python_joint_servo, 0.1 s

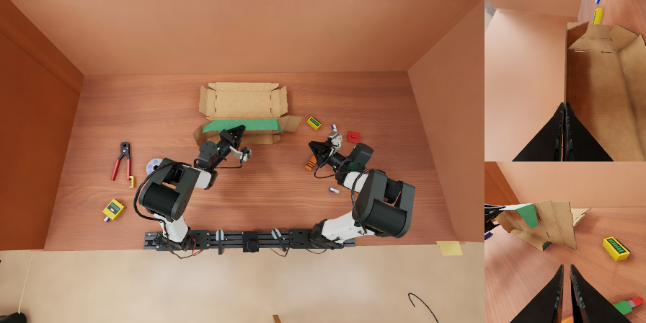R joints -25 100 30 31 -60 -21, 358 -258 76, 72 61 -32, 57 -79 -23, 10. L joints -24 110 33 74 19 88, 403 23 137, 75 -66 -6, -8 0 -100, 2. Camera 39 25 878, 30 0 -95, -1 -100 0
right.servo_j([-0.434, 1.752, 0.519, 0.544, -1.048, -0.372])
right.gripper.move(0.010)
left.servo_j([-0.418, 1.925, 0.573, 1.296, 0.326, 1.535])
left.gripper.move(0.002)

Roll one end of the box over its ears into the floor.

right.servo_j([-0.376, 1.864, 0.700, 0.454, -1.077, -0.336])
right.gripper.move(0.011)
left.servo_j([-0.413, 1.923, 0.571, 1.268, 0.326, 1.495])
left.gripper.move(0.000)
